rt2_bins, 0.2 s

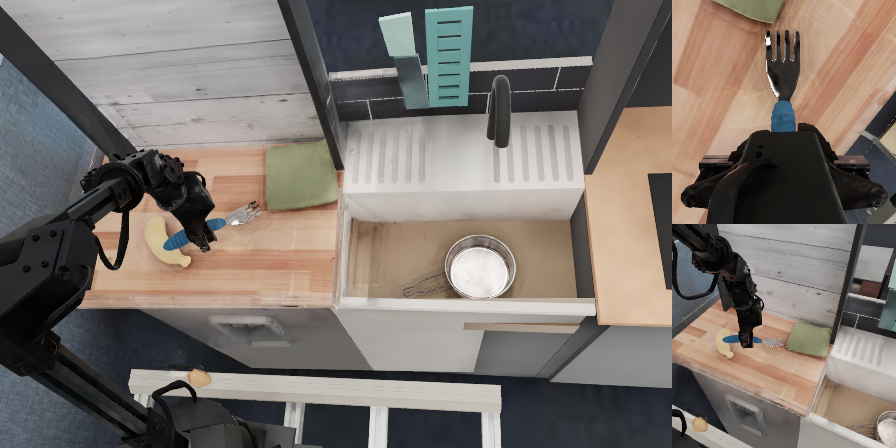R 272 88 157, -3 -1 -100, -83 -56 3, 21. Camera 13 -250 802, 39 22 -90, 13 -98 -18

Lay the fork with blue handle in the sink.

0 130 108 129 128 128 129 255
